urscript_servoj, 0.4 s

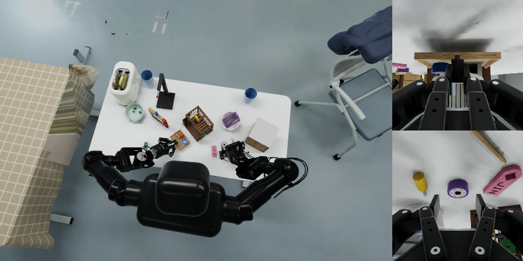R joints 71 -41 -35 107 -82 -8 -28, 333 -196 49, 50 28 -82, -49 87 0, 54. L joints -33 40 1 -100 -59 -7 -20, 319 111 48, 58 -57 -58, 69 72 -1, 16. Camera 10 -71 1444, 28 5 -96, 14 -99 -1
servoj([1.2349, -0.7200, -0.6054, 1.8608, -1.4284, -0.1418, -0.4858]) # right
rq_move(98) # right
servoj([-0.5692, 0.7043, 0.0171, -1.7520, -1.0226, -0.1192, -0.3547]) # left
rq_move(208) # left

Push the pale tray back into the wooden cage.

rq_move(97) # right
servoj([-0.6143, 0.6036, -0.0109, -1.6593, -1.0619, -0.0745, -0.3354]) # left
rq_move(249) # left
